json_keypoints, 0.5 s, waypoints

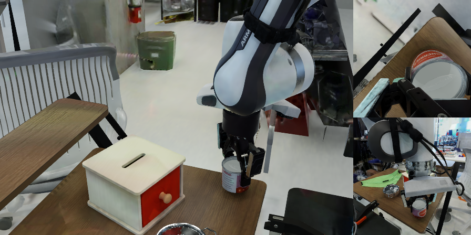R 459 -272 41, -1 0 -100, -72 70 1, 65. Camera 322 446 569, 32 -82 -47, -93 -36 0
{"arm": {"points": [460.6, -271.1, 160.8, 489.7, -301.1, 40.6, 428.8, -242.1, 41.1]}}

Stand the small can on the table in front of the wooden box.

{"arm": {"points": [472.5, -276.7, 148.9, 488.7, -291.8, 28.9, 456.8, -261.0, 28.9]}}
